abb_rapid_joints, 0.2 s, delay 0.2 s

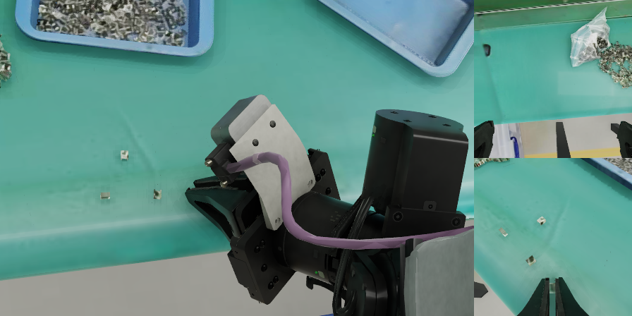R joints -6 98 16 30 -41 -36, 285 -148 16, 53 61 -59, 73 -69 -5, 4. L joints 13 73 90 -78 6 11, 275 277 316, 49 1 -87, 2 -100 -1, 90. Camera 3 3 714, 40 -23 -89, -9 -97 21
T_ROB_R: MoveAbsJ [-5.8,97.9,16.4,29.7,-41.1,-36.1], vmax, fine, tool0;
T_ROB_R: g_MoveTo 4.0;
T_ROB_L: MoveAbsJ [13.1,73.5,90.5,-78.1,5.8,10.8], vmax, fine, tool0;
T_ROB_L: g_MoveTo 89.6;

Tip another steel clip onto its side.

T_ROB_R: MoveAbsJ [-0.9,85.4,26.6,-3.9,-27.8,-37.5], vmax, fine, tool0;
T_ROB_R: g_MoveTo 0.0;
